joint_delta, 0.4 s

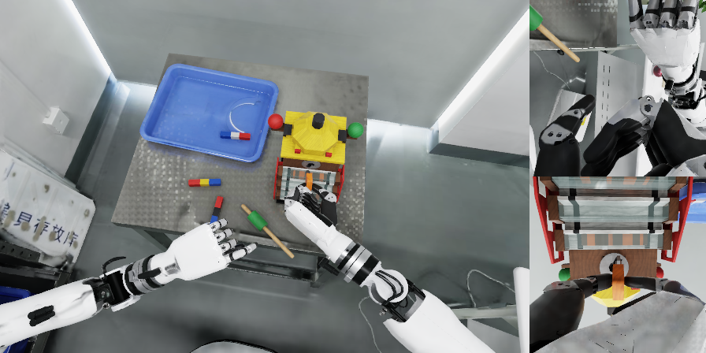R joints -58 -52 70 -111 115 3 -3, 504 -77 144, 96 15 -23, -15 99 0, 10, tips -5 121 208, -5 149 201, -15 117 145, -33 120 143, -51 125 142. L joints -28 50 -51 -126 -57 5 21, 349 16 162, 11 -84 -53, 5 -53 84, 42, tips 86 94 178, 88 165 183, 74 120 126, 90 120 117, 107 125 111. Camera 220 -48 799, 40 9 -91, 21 -98 0

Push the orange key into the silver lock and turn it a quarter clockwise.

R506485501508506518468490t500500500i500500500 L500500500500500500500505t500501500
